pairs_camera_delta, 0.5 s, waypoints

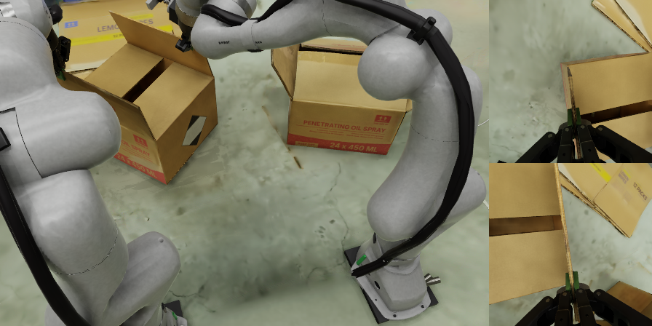R -151 -332 1158, -17 20 96, 49 -83 26, 5. L -480 -232 1083, -1 44 90, 50 -78 39, 5. Camera 1091, 0 -58 -81

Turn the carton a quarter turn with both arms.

R: position x=+20 y=+37 z=-35 rotation rx=-6.7 ry=+7.2 rz=+19.5 grip=-5 | L: position x=-16 y=-55 z=+34 rotation rx=-2.4 ry=+10.1 rz=+17.3 grip=-5
